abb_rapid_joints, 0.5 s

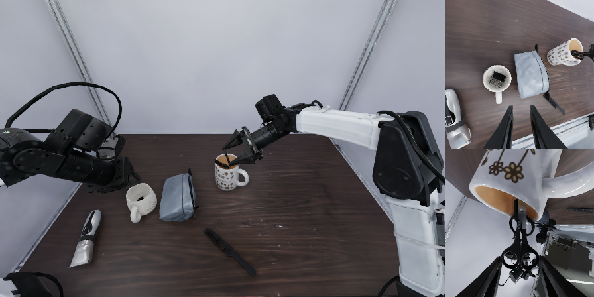R joints 31 124 106 -39 -54 106, 371 -18 179, -14 86 -49, -88 -34 -34, 54. L joints -31 66 58 -49 -1 -37, 255 247 188, 48 -28 -83, 2 -94 33, 23. Camera -87 6 578, 78 0 -63, 0 -100 0
T_ROB_R: MoveAbsJ [30.8,123.8,106.2,-38.8,-53.8,106.3], vmax, fine, tool0;
T_ROB_R: g_MoveTo 53.7;
T_ROB_L: MoveAbsJ [-31.5,65.9,58.3,-48.6,-0.7,-37.2], vmax, fine, tool0;
T_ROB_L: g_MoveTo 23.1;

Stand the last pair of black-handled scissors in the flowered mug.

T_ROB_R: MoveAbsJ [29.7,126.4,104.3,-37.0,-56.0,105.4], vmax, fine, tool0;
T_ROB_R: g_MoveTo 47.4;
T_ROB_L: g_MoveTo 22.9;
